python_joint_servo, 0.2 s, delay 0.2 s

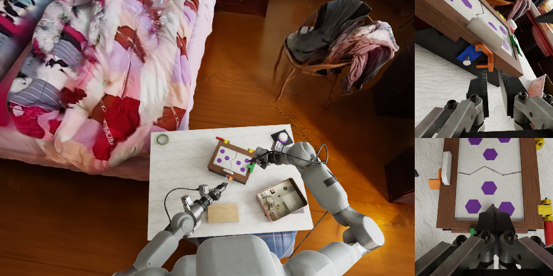R joints -28 35 -7 94 19 -42 -58, 512 -183 160, 25 51 -82, 90 -44 0, 0. L joints 65 -57 12 -106 -72 9 -4, 422 -54 97, 62 -71 -34, -29 -61 74, 13. Camera 49 49 1391, 44 -2 -90, -6 -100 -1
right.servo_j([-0.486, 0.610, -0.124, 1.644, 0.332, -0.727, -1.009])
right.gripper.move(0.000)
left.servo_j([1.131, -1.002, 0.209, -1.845, -1.250, 0.149, -0.076])
left.gripper.move(0.013)

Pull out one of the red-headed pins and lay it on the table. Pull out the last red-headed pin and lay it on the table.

right.servo_j([-0.379, 0.634, -0.198, 1.535, 0.245, -0.708, -1.078])
right.gripper.move(0.026)
left.servo_j([1.123, -0.980, 0.193, -1.913, -1.267, 0.183, -0.116])
left.gripper.move(0.026)
